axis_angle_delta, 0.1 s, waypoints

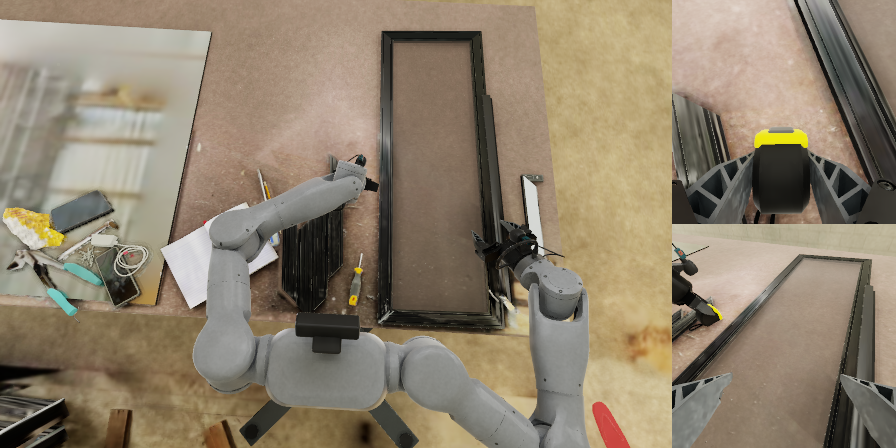R 349 -394 208, 75 33 -57, 39 -92 -3, 82. L 535 -54 36, 42 -12 -90, -27 -96 0, 36. Camera 35 -16 1202, 29 2 -96, 6 -100 0

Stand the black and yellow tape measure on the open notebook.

left position: -0.1 0.0 3.2; rotation: 0.57 0.81 0.16 0.3; gripper: 0.0
